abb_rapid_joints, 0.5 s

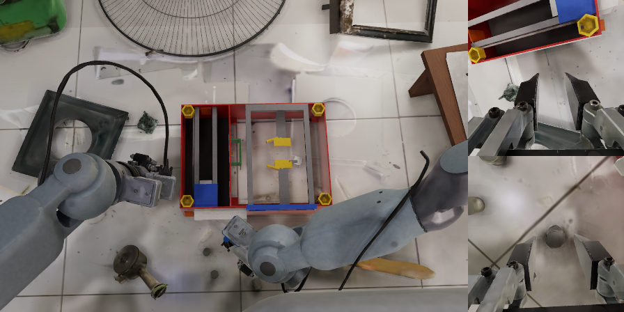R joints -10 74 -93 92 102 -24 46, 224 25 33, 9 11 -99, 77 -64 0, 37. L joints 55 -30 11 -113 26 22 51, 369 211 198, 30 -24 -92, -92 20 -34, 24. Camera 105 62 1183, 30 -1 -96, -2 -100 0
T_ROB_R: MoveAbsJ [-10.3,74.4,-92.6,91.8,102.3,-24.5,46.4], vmax, fine, tool0;
T_ROB_R: g_MoveTo 37.2;
T_ROB_L: MoveAbsJ [55.0,-29.5,10.6,-113.2,25.6,22.3,51.1], vmax, fine, tool0;
T_ROB_L: g_MoveTo 23.8;

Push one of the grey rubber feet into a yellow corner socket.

T_ROB_R: MoveAbsJ [-10.4,75.4,-93.5,90.0,102.7,-24.1,45.2], vmax, fine, tool0;
T_ROB_R: g_MoveTo 0.0;
